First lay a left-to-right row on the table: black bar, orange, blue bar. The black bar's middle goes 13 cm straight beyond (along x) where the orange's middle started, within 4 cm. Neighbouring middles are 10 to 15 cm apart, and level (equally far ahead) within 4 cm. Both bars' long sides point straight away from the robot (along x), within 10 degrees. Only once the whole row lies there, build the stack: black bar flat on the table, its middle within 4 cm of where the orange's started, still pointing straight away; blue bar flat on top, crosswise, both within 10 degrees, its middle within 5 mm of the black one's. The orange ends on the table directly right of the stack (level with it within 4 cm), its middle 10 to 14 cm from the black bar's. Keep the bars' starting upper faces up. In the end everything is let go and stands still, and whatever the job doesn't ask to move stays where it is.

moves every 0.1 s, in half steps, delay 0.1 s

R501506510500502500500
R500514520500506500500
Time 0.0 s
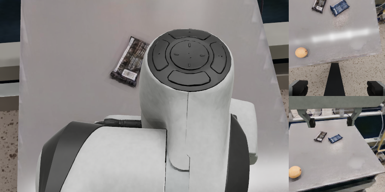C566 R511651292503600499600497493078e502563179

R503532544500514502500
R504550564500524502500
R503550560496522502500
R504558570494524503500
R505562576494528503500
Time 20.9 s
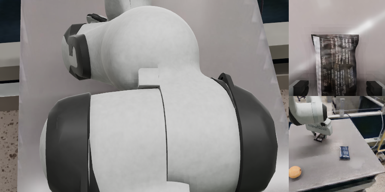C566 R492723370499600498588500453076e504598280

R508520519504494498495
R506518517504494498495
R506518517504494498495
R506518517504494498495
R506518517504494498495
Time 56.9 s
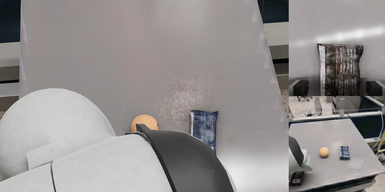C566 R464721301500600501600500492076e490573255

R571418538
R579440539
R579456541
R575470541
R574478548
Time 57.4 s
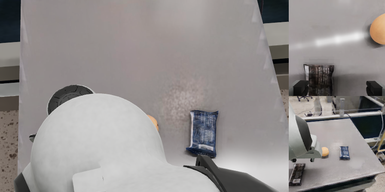C566 R478711311501600502600500492076e499567249

R575482552
R575486552
R570492548494498503500
R562498543494498503500
R551502536494498503500
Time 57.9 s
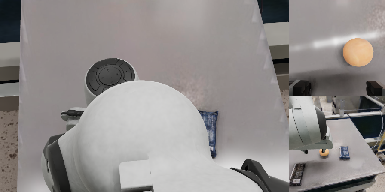C566 R491708321501600503600499492076e503568250

R540504530494498503500
R531504524492498503500
R522502517492498503500
R520500514494498503500
R518500512494498503500
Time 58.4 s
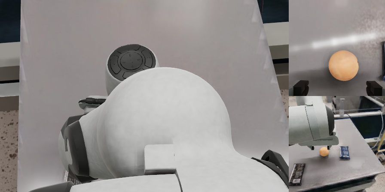C566 R497708325502600502600498492076e506569253

R519500510494498503500
R519500510495498505500
R522498512495498505500
R517498508495498505500
R513498505494498503500
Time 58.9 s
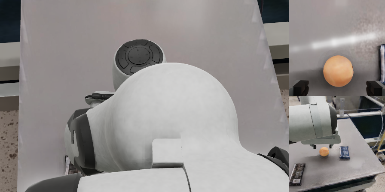C566 R500708328502600503600498492076e506570254

R506498501494498503500
R502498500494498503500
R502498498494498503500
R502498498494498503500
R502498500495498505500
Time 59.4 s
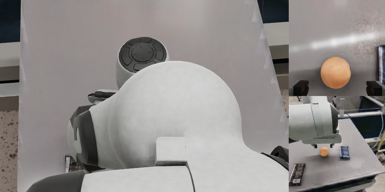C566 R501709328502600501600498492076e507570254

hold
hold
hold
hold
hold
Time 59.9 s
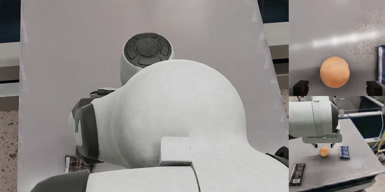C566 R501708328500600500600500492076e507570254

hold
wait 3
R498508502
R497518506
R495540509
R495558511
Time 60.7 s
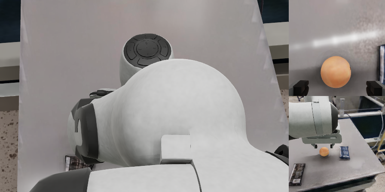C566 R501710328500600499600500492076e508571256

R497566510
R499568510
R501554510
R501540510505498495500
R501522510505498493495
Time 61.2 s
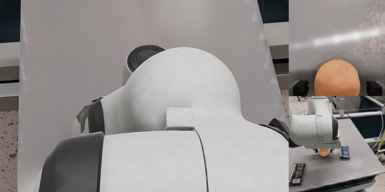C566 R500720328497600497600502491076e509576262

R501508510505498493495
R499502510505498493493
R499498508505498495493
R501498508505498495493
R501500506505498495493
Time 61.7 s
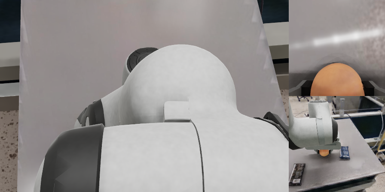C566 R500721328498600498600502493058e508578264

R500500504505500495493
R498500502503502496495
R498500498502502498493
R500500498500502500495
R502500498500500500495
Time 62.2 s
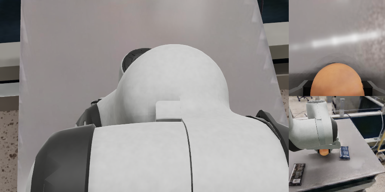C566 R500721329500600500600500493055e507578264

R502492498500500500506
R502486498
R501470494
R501454490
R500450484
R499448476
R499456472
R497464472
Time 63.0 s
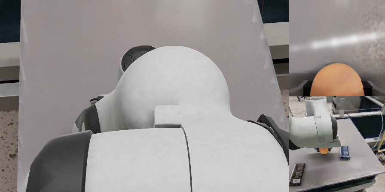C566 R500718330501600502600499493055e507576262

R497472476
R498476480
R498478482
R498478484
R498480486
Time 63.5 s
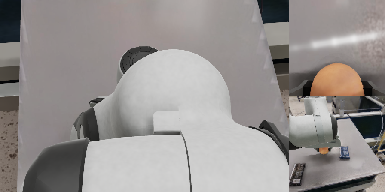C566 R500717328501600501600499493055e507575260

R501484490
R501490494
R502498496
hold
R500506502
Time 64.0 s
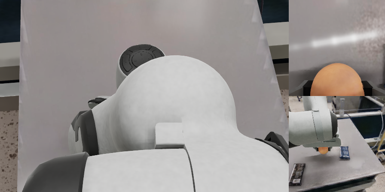C566 R500714326501600500600499492055e507572257

R498506504
R498504504
R498504504
R500504504
R500504504
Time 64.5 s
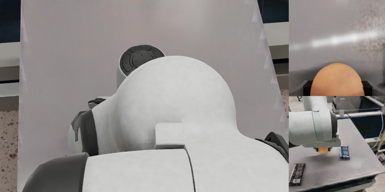C566 R500714326501600500600499492055e507572257

R500504504
R500504504
R500496496
R497486488
R493484459
R488482429
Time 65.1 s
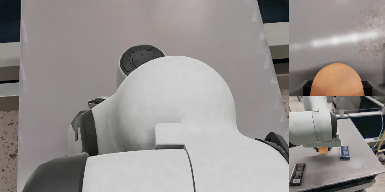C566 R499714326500600500600500493055e507572257

R490480429
R488480417
R487480409
R489482423504504500500
R486488415504504500500
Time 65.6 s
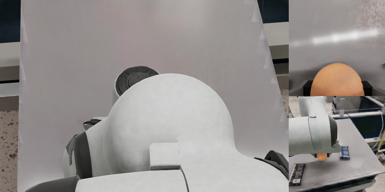C566 R498714313500600498600500494055e506569252

R484490415504506500500
R483492423506506499500
R482498432506506499500
R483504444506504499500
R486506453504504498500
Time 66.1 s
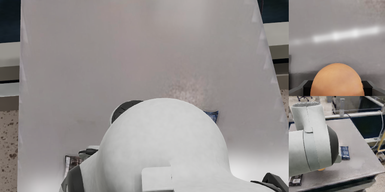C566 R496716300499600498600501493055e505567249

R492506463504504498500
R495510476
R496512486
R497516492
R495518495
